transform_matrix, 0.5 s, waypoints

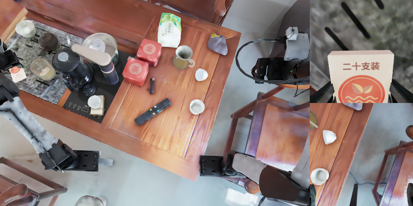R 273 -353 316, 47 0 -88, 2 -100 2, 98. L 397 647 15, 9 5 -99, 55 -84 1, 55. Camera -6 -11 819, 31 0 -95, 4 -100 1
right matrix: 0.883 0.024 0.468 0.273 0.030 -1.000 -0.005 -0.353 0.468 0.018 -0.884 0.316; gripper: 0.098
left matrix: 0.830 0.550 0.093 0.397 0.548 -0.835 0.051 0.647 0.106 0.009 -0.994 0.015; gripper: 0.055

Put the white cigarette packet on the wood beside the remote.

left matrix: 0.816 0.565 0.120 0.387 0.560 -0.825 0.078 0.655 0.143 0.004 -0.990 0.045; gripper: 0.051
